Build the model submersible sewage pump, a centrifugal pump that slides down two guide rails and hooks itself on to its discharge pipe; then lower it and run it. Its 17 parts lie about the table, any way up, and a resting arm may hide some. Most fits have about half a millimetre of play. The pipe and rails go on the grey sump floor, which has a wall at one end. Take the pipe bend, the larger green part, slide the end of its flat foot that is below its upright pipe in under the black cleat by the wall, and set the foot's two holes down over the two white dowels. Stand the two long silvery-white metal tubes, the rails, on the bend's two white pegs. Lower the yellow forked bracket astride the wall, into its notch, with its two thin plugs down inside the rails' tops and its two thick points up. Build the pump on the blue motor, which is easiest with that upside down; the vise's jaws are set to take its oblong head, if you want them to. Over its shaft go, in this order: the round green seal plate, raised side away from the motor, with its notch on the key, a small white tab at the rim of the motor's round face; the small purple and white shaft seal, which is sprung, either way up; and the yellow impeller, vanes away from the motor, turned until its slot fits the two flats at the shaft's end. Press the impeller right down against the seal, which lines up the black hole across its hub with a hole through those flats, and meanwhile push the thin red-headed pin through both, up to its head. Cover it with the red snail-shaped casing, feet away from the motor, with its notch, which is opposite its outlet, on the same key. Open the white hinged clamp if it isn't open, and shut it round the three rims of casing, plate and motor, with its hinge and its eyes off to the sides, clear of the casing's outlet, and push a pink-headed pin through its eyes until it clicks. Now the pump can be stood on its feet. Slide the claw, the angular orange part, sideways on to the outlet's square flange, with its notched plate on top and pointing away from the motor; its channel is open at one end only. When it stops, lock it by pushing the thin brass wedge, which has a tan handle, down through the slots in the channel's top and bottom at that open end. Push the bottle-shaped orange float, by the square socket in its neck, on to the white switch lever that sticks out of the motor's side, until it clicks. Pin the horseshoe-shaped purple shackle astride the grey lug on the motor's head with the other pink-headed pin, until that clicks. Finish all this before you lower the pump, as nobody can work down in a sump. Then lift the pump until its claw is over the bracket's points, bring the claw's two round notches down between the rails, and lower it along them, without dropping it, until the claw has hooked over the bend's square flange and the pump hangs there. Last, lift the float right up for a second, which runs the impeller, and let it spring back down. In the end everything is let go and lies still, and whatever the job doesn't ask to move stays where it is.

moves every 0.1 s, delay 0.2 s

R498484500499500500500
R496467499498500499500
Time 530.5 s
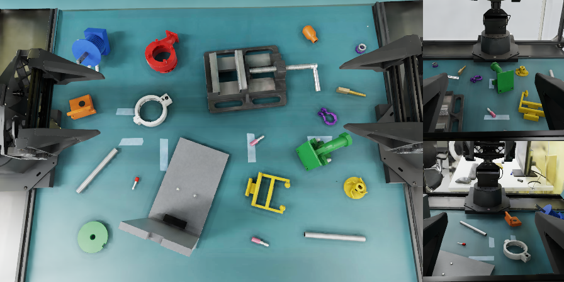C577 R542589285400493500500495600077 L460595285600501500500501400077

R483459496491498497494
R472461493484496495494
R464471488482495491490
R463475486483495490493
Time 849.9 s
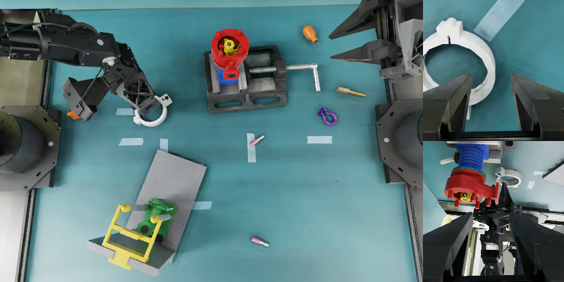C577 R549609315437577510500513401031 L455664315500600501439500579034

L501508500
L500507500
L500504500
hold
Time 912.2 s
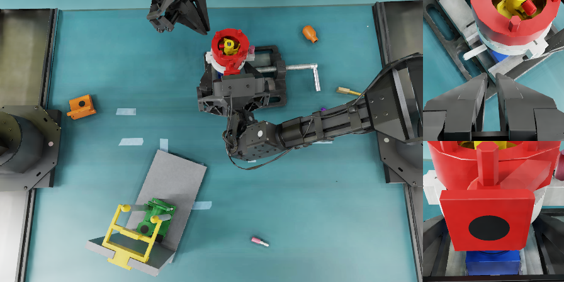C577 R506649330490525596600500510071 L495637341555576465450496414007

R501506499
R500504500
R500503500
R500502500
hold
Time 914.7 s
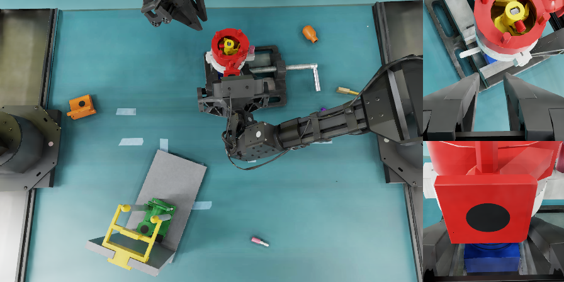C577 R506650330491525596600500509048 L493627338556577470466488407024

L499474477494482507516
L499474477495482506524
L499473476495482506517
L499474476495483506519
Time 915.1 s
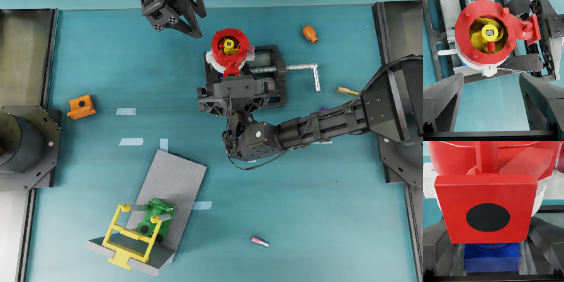C577 R506650330491525596600500509048 L493617330555580476491477403053

L500474477495483506511
R500482500 L501472478495483506506
R500465500 L502469479495482506500
R504452499500500502490 L503473481496485505500
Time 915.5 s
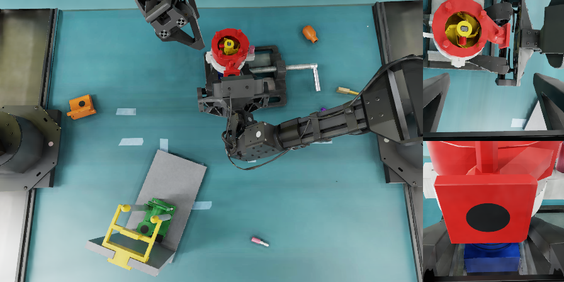C577 R506650330491526596600499509048 L493609321552583481516469406075

R508445498500500505490 L503476484498487504500
R512447497500499506490 L503480486498488504500
R510464497500499504490 L502485491500493502500
R518470494500498507490 L505493494501497500500
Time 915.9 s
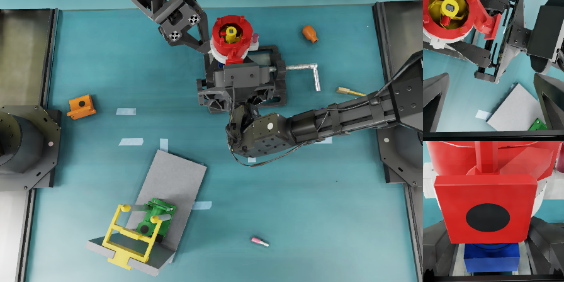C577 R507640330491526596600500509048 L493602315549586485535464413075

R526472491499496510490 L507499496
R530469489498495513490 L509501495501498499500
R532472487497494516490 L507502496
R535477487497494517490 L505502499
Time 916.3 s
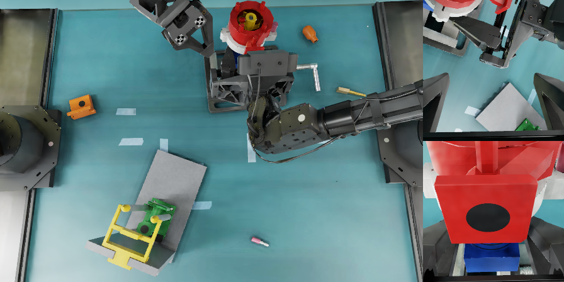C577 R514629329487527595599511511048 L494599312548587487542464417075

R528483489498495513490 L504502501
R526486489497495515490 L503502502
R526487489496494517490 L503502502
R519490491498495512490 L503502502
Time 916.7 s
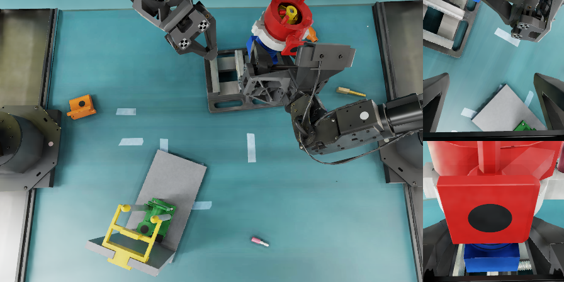C577 R525622326477528593594530514048 L495599310549586487542464417075

R515491492498496512490 L503502501
R515492491496497516490 L502502501
R511494492497497512490 L502502500
R508495492497498512490
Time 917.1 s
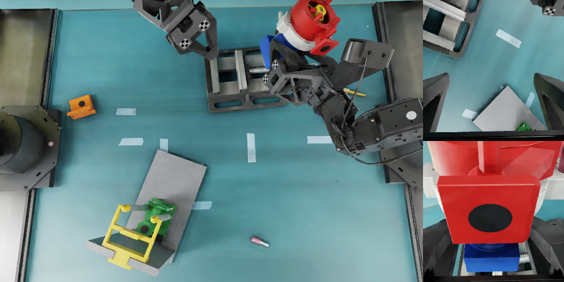C577 R531619324470528591588546515048 L495599311549586488543464417075

R507495492496498515490
R504495491495499518490
R500495491495500519490
R496497491495501518490
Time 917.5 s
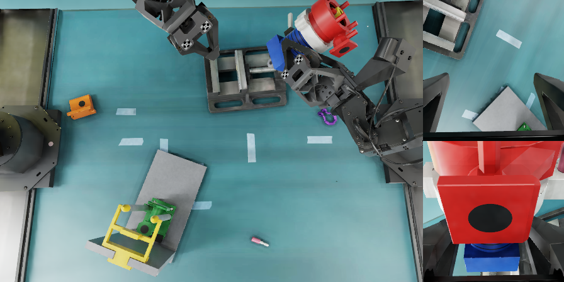C577 R535616321463528589574567510048 L496600311549587488543465417075

R495497492495502517490
R495498494497501511490
R494498495499501509490
R491498494498501510490
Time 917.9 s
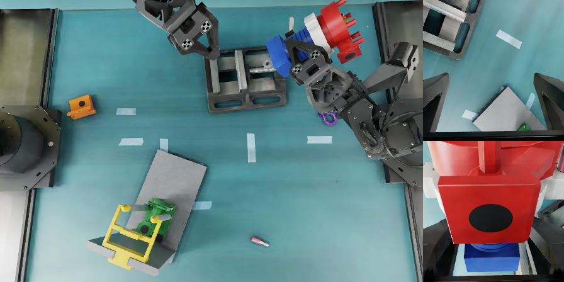C577 R535615319460526588556583500048 L496600311549587488543465417075

R489498493498502511490
R491498494499501507490
R494499496
R496499497
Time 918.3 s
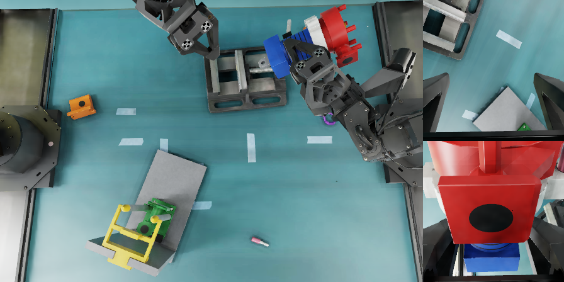C577 R533615319460525588543590494048 L496600311549587488543465417075

R496499497502498499490
R496499497502498499490
R497499497502498499490
R497500497
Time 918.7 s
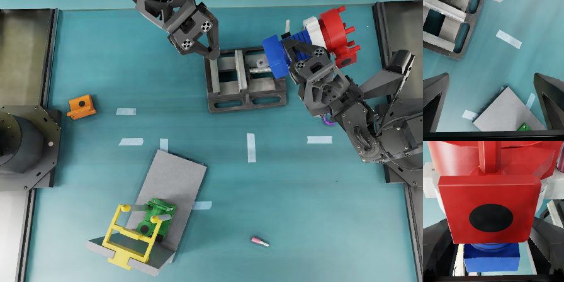C577 R533615318460525588542591494048 L496600311549587488543465417075

R498500498
hold
hold
hold
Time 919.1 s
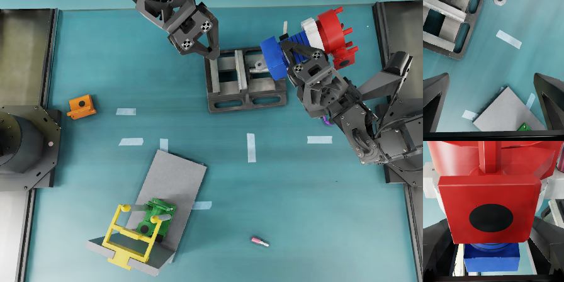C577 R532615318458524588542591495048 L496600311549587488543465417075

R496499499498502507490
R492499497495504514490
R489499495493505519490
R488499495492505521490
R488499495492505521490
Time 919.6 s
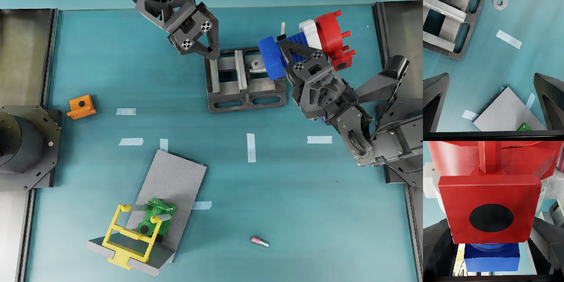C577 R530615317459523588532594491048 L496600311549587488543465417075

R488498495492505521490
R488498495492505521490
R488498495493505521490
R489498495493505521490
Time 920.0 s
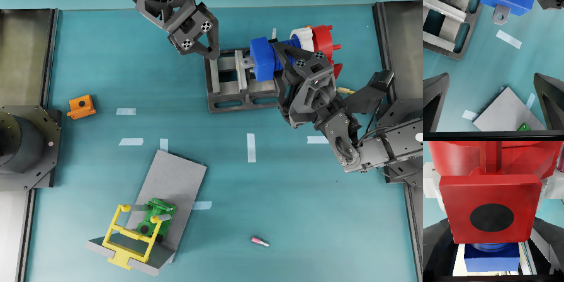C577 R526615315459521589505598479048 L496600311549587488543465417075

R488498495492505521490
R488498495492504521490
R488497496492504521490
R489498496492504521490
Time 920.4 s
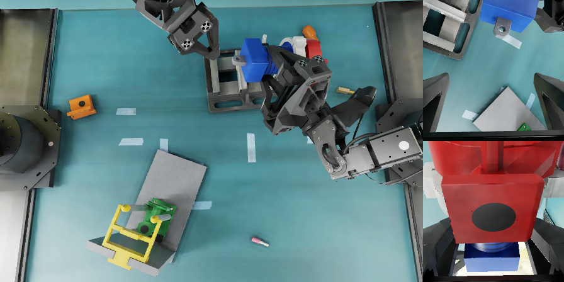C577 R522615314459519589482594472048 L496600311549587488543465417075

R489497496492504521490
R489498495493504521490
R489497495493504522490
R489497495492504522490
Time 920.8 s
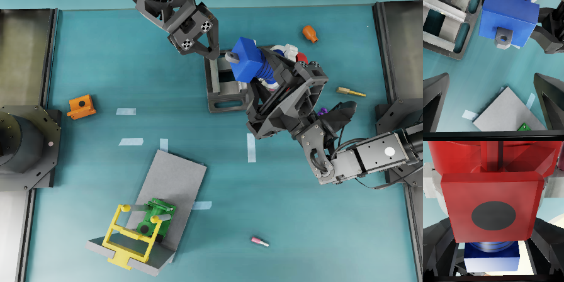C577 R517614312459517589454581463048 L496600311549587488543465417075

R489497496492504521490
R488497495492504522490
R489497495492504522490
R489497496492503522490
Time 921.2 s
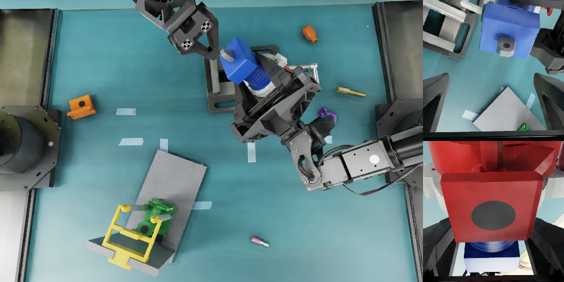C577 R514614310459515590436565460048 L496600311549587488543465417075

R489496495492503522490
R489496496492503522490
R489496496492503522490
R489496496491503523490
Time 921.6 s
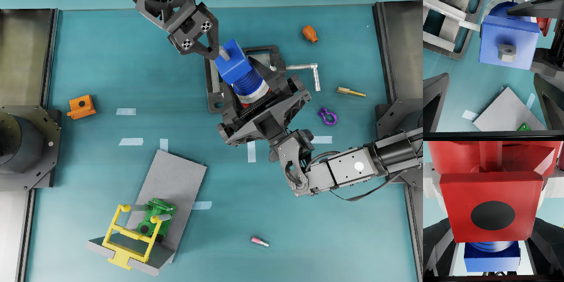C577 R509614308459513590418539458048 L496600311549587488543465417075

R489496497491503523490
R488495498492503523490
R488495499492503522490
R492495501494502515490
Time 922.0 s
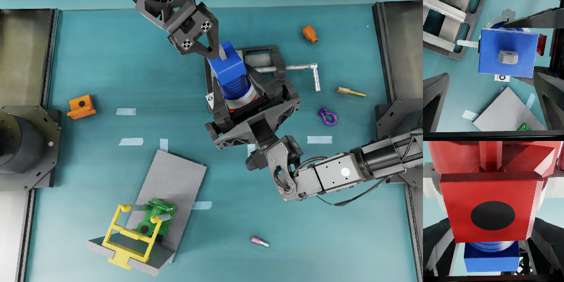C577 R505614307459511591410512458048 L496600311549587488543465417075

R495496504496501509490
R496496507498501507490
R495497509498501506490
R495496512497501506490
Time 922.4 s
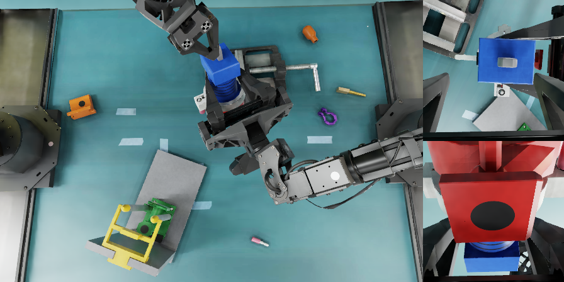C577 R502614306459510591409498459048 L496600311549587488543465417075

R496496513497501506490
R497496511498501506490
R498496507498501505490
R500495505498501504490
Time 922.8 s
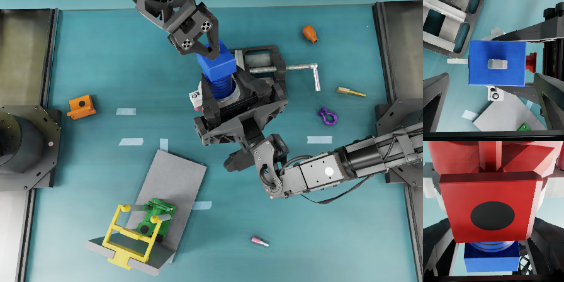C577 R500615308458509590409493459048 L496600311549587488543465417075

R500495505498501503490
R501495505498501503490
R500495504498501503490
R501496504499501503490
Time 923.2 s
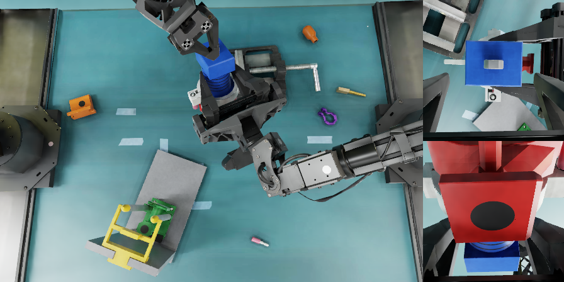C577 R499615309458509590409492459048 L496600311549587488543465417075

R501496503
R501497501
R501497501
R501497501
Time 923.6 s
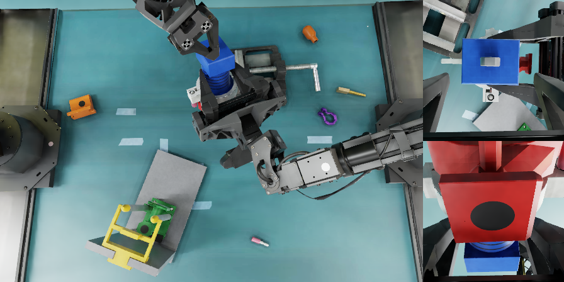C577 R499615310459509591409490460048 L496600311549587488543465417075

R501497501
R501498500
hold
hold
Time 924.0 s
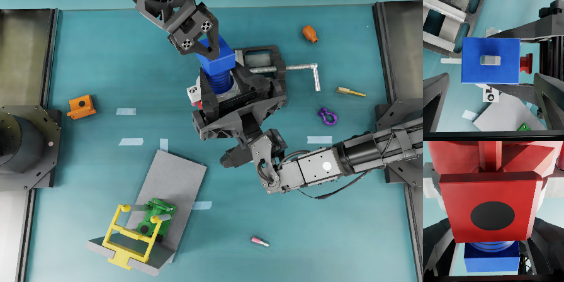C577 R500614310459509591409489460048 L496600311549587488543465417075

hold
L503506500
L507512498501501499500
L505511498
L504514496
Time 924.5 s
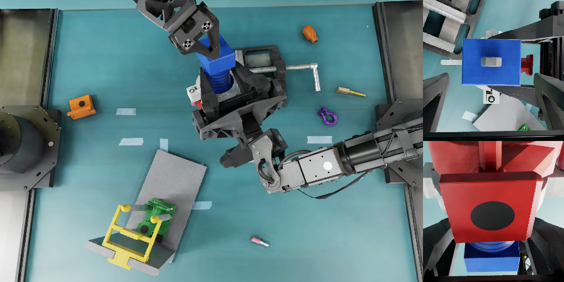C577 R500614310459509591409489460048 L497600311549586489543465417075

L504515497500502501500
L503513497
L502513498
L502512497
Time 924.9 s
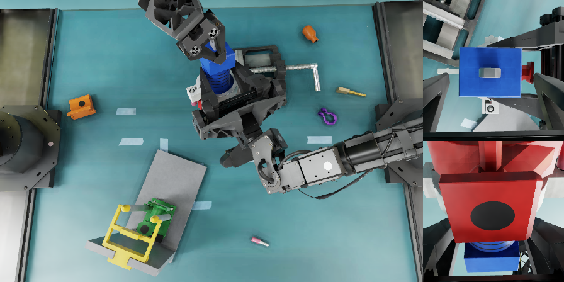C577 R499614310459509591409489460048 L499603311550586489542465417075

L502512497
L503511496
L503512497
L502512496
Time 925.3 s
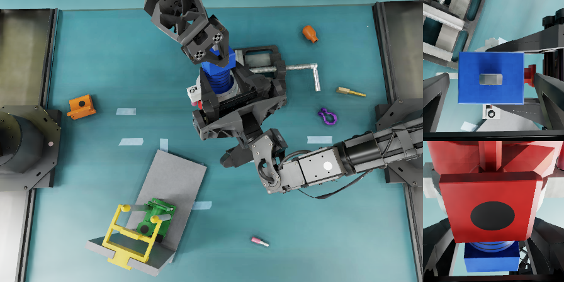C577 R500614310459509591409489460048 L500605311550586489542465416075

L500509497
L499507497
L499505498
L499505498
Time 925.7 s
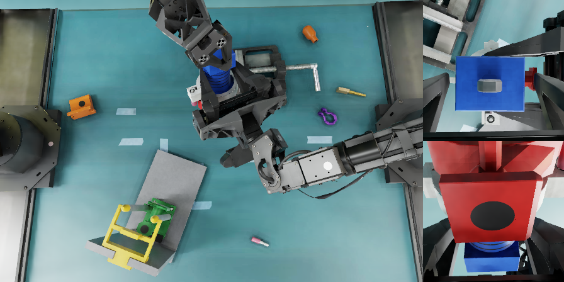C577 R500614310459509591409489460048 L501607310550586489542465416075

L499503498
L499502499
L500502499500501500470
L500501500500500500470
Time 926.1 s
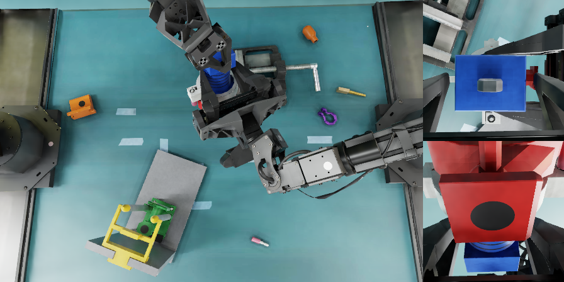C577 R500614310459509591409489460048 L501608310550586488542465416075

L500500501500500500482
L500500500500500500489
L500500500500500500489
L500500500500500500489
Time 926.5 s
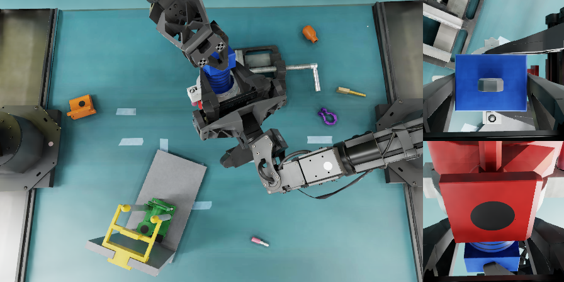C577 R500614310459509591409489460048 L500608310549586488541465416058

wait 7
R500500499500500499515
R500500500500500500515
R500501500500501500511
R500502500 L500497500
R500503500 L500497500
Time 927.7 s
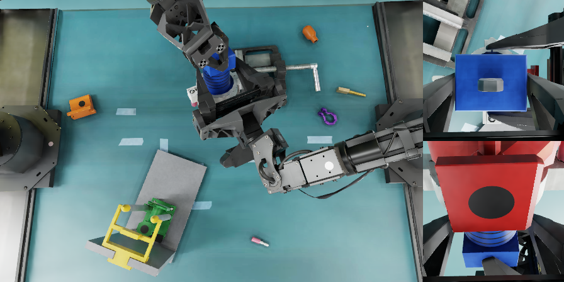C577 R500613310459509591409489460061 L500609310549586488541465416058

R500504500 L500497500
R499502500 L500497500
R502501493 L500497500
R505501487 L500497500
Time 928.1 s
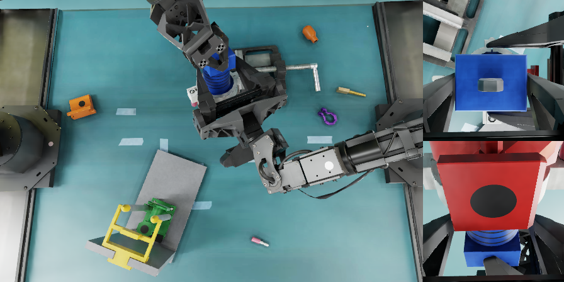C577 R500613310459509591409489460061 L500609310549586488541465416058

R504501488 L500497500
R504501485 L500497500
R505500487 L500497500
R505500487 L500498500
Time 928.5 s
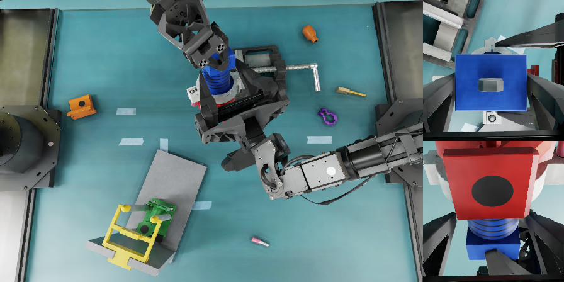C577 R501613308460509591409488461061 L500609310549586488541465416058

R505500488 L500498500
R505500489 L500498500
R505499489 L500498500
R506499489 L500498500
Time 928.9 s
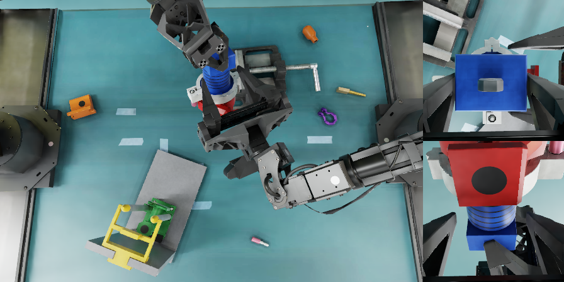C577 R502613304460509591409488461061 L500609310549586488541465416058

R505499491 L500498500
R504499493 L500498500
R503499496
R503499497
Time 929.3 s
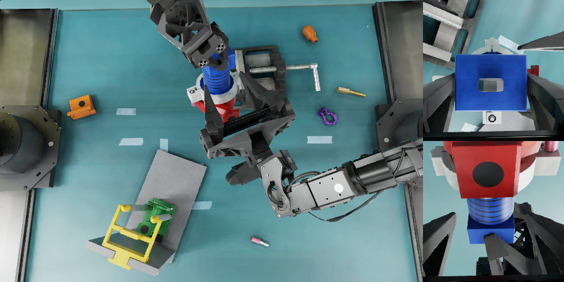C577 R503613302460509591409488461061 L500609310549586488541465416058

R503499497
R502499497
R502499498
hold
hold
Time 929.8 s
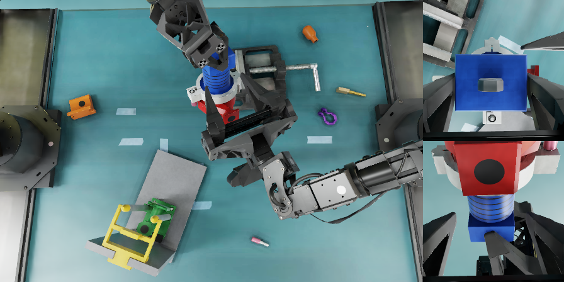C577 R503613301460509591409488461061 L500609310549586488541465416058

hold
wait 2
R512494494499496500500
R524489487499494500500
R519489487499494501500
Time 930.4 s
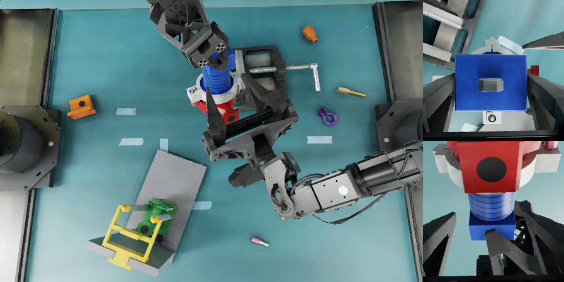C577 R504612301459509591409489460061 L500609310549586488541465416058

R524494492499493502500
R532498497499491502500
R538497497498488502500
R525499496499491501500
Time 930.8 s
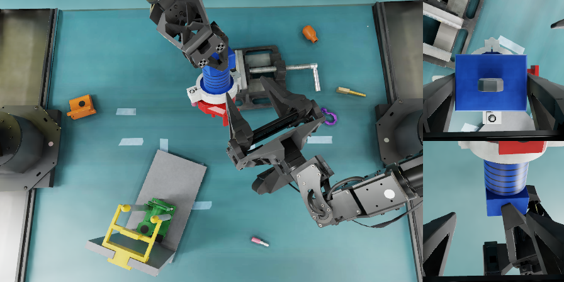C577 R513609297452509587412488453061 L500609310549586488541465416058

R526500497499491501500
R531501498499489501500
R537500497499487502500
R525501497500491501500
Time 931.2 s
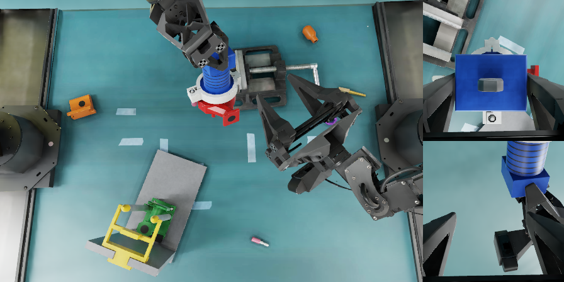C577 R525607296442510581419485443061 L500609310549586488541465416058

R525502498500491500500 L503494495501501500490
R531503498499490500500 L505489491502502500490
R537501496499487501500 L507487488502503500490
R525503496500491500500 L505492491
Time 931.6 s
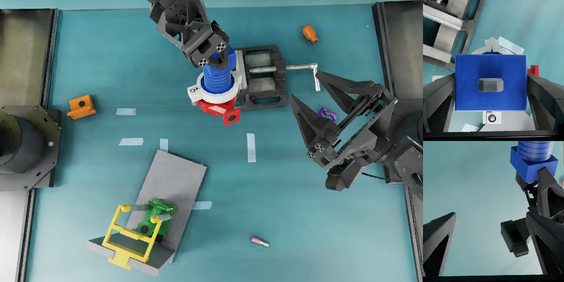C577 R536605296432509573427481434061 L501607309549586489540466415058

R522504497501492499500 L510505485503504501490
R525504498501492499500 L515517479506506501490
R528503497501491499500 L520522472507508501490
R517504496501494499500 L522528469507509502490
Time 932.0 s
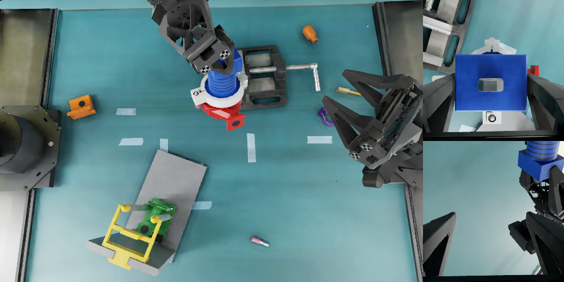C577 R547604295423509564436478426061 L503604305551586490535469412058

R506505497502498499500 L521531470507509502490
R500505498 L520531474508508502490
R499504499502500498500 L521530474508508501490
R498504498 L521531473508509501490
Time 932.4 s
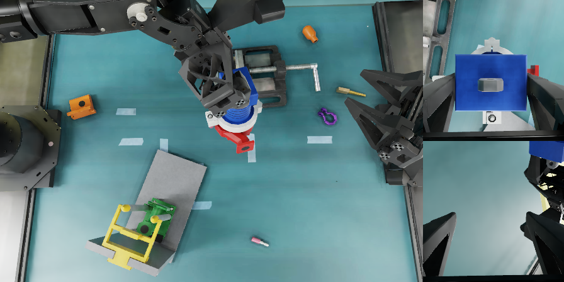C577 R553604295419508558442476422061 L510609294550586492524477406058

R498504498502500498500 L521530474508508501490
R498504498 L520531474509509501490
R498503499 L520532474509509501490
L519530476508508501490
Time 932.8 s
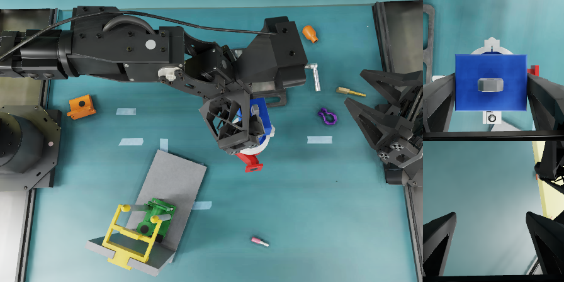C577 R553604295419508558442477422061 L516616285550586494514485402058

L513523485506505501490
L510522490505504501490
L509522493504503501490
L508523494504503501490
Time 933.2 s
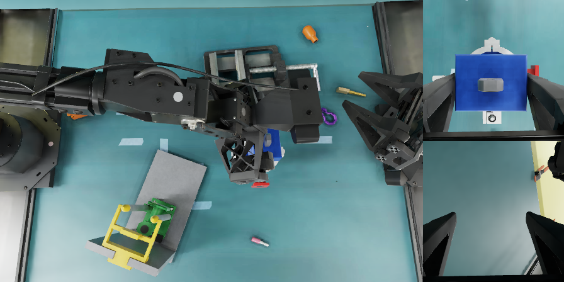C577 R553605294419509558441479422061 L522624275550586496503494400058

L507521494504503501490
L505517494503502501490
L503516498
L502516501
